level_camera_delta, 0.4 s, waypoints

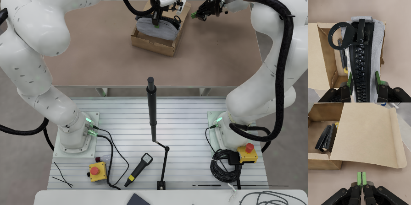R 217 871 869, -73 65 21, 27 0 96, 0. L 15 778 733, 0 100 0, -27 -1 -96, 46. Camera 945, -1 93 37, 100 1 0

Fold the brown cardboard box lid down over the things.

R501503502500500502500 L504502500501499500460
